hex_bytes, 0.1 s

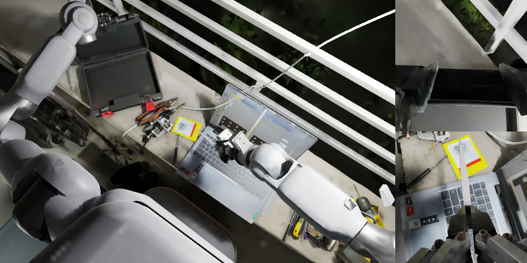R 68 970 222, -40 85 34, 67 2 74, 8. L -368 853 660, -18 78 60, 96 0 29, 68. Camera 1122, 0 96 27, 100 0 0

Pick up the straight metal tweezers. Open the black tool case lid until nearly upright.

8B28468728867FA725FFF7DC82D7077C081680F265
